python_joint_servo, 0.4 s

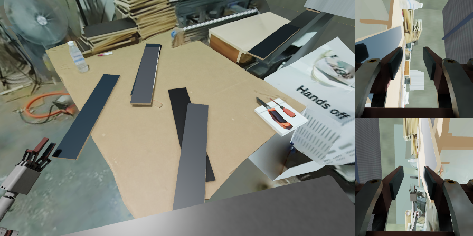R joints 47 -68 -138 -90 34 -60 49, 116 -123 74, 95 32 0, 0 -1 -100, 35. L joints -61 -72 86 -102 32 -32 -140, 561 436 87, 91 -41 8, -5 7 100, 36. Torso joints 542. Base. Head -12 52. Camera 113 -11 696, 61 -13 -78, -20 -98 0
right.servo_j([0.812, -1.185, -2.410, -1.576, 0.587, -1.048, 0.855])
right.gripper.move(0.035)
left.servo_j([-1.056, -1.249, 1.499, -1.776, 0.553, -0.563, -2.448])
left.gripper.move(0.036)
torso.move(0.542)
base.move(0.000, 0.000, 0.000)
head.move(-0.210, 0.907)

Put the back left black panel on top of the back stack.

right.gripper.move(0.036)
left.servo_j([-0.918, -1.265, 1.372, -1.794, 0.700, -0.711, -2.547])
base.move(0.000, 0.000, 0.002)
head.move(-0.207, 0.905)
